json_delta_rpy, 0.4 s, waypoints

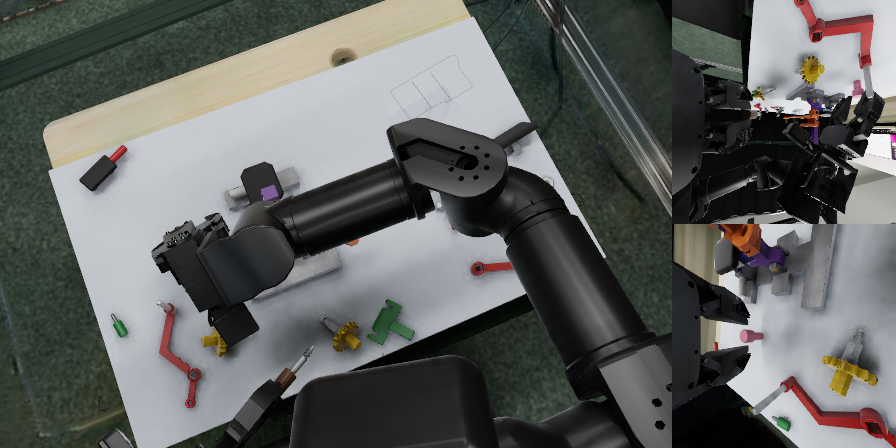R 467 139 44, 48 6 -88, -15 99 -1, 41. L 187 101 119, 46 -87 -19, 11 -15 98, 20. Camera 131 40 1046, 25 -12 -96, -39 -92 1

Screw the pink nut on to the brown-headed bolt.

{"right": {"position": {"x": 1.3, "y": 1.3, "z": -5.3}, "rotation": {"roll": 0.0, "pitch": 0.0, "yaw": 0.1}, "grip": 0.00}, "left": {"position": {"x": 0.2, "y": -0.1, "z": 0.2}, "rotation": {"roll": 0.0, "pitch": -0.1, "yaw": 0.0}, "grip": 0.00}}
